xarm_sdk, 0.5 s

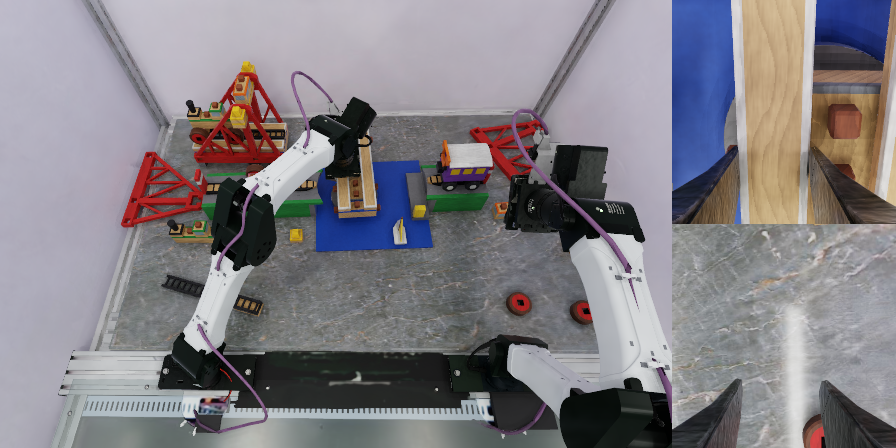R 268 -332 201, 64 -4 -77, -7 -100 0, 37. L 464 18 83, 50 1 -86, 5 -100 2, 31. Camera -110 4 850, 49 3 -87, 1 -100 -3
right.set_servo_cartesian([267.6, -332.1, 201.0, -179.8, -40.0, -3.9])
right.set_gripper_position(366)
left.set_servo_cartesian([464.1, 18.2, 83.0, 179.0, -30.2, 3.3])
left.set_gripper_position(309)

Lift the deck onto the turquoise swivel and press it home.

right.set_servo_cartesian([267.7, -332.2, 201.1, -179.8, -40.1, -3.9])
right.set_gripper_position(370)
left.set_servo_cartesian([462.6, 21.2, 96.1, 180.0, -29.8, 3.1])
left.set_gripper_position(176)
